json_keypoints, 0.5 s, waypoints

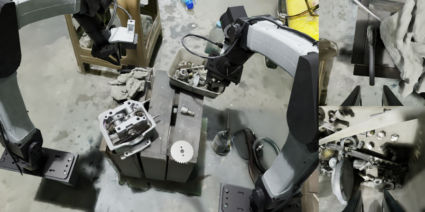R 318 -136 59, 0 27 -96, -15 -95 -27, 22. L 343 161 63, -2 -34 -94, -98 -16 7, 23. Camera -106 -61 701, 44 9 -90, 19 -98 0
{"right": {"points": [317.9, -169.1, 174.3, 321.6, -116.3, 64.6, 315.3, -156.2, 53.2]}, "left": {"points": [345.0, 201.9, 175.7, 321.8, 157.5, 64.5, 364.5, 164.6, 61.3]}}

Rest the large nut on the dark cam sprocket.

{"right": {"points": [316.3, -171.1, 166.5, 314.3, -120.4, 55.9, 308.2, -159.2, 45.7]}, "left": {"points": [344.9, 202.1, 175.6, 321.5, 157.4, 64.5, 364.8, 164.6, 61.2]}}
